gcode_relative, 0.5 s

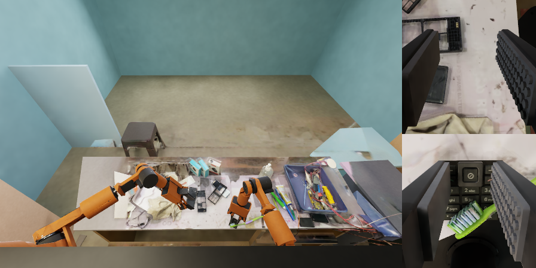R 376 -174 22, -1 0 -100, -45 -89 0, 26. L 413 46 129, -2 -52 -85, -100 3 0, 37. Base. Camera 54 1 956, 71 0 -71, 0 -100 0

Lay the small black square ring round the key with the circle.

T1 G91 G1 X1.1 Y-0.6 Z31.1 A0.1 B0.2 C-0.3 S32.3
T2 G91 G1 X0.0 Y0.0 Z0.0 A0.0 B0.0 C0.0 S39.2
